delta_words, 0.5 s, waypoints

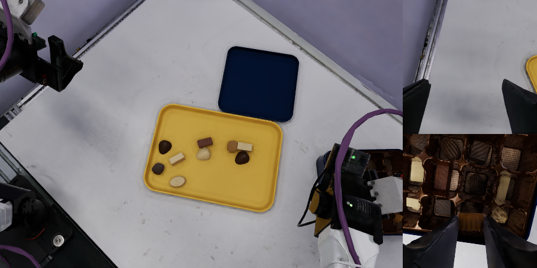R 290 693 55, 65 76 9, 15 -1 -99, 29. L -282 539 324, 44 51 73, 86 0 -52, 86. Camera 762, -2 96 28, 100 2 0

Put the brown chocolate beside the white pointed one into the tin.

R right 2 down 2 tipaway 0 close 10 L down 1 near 1 tipaway 0 open 1
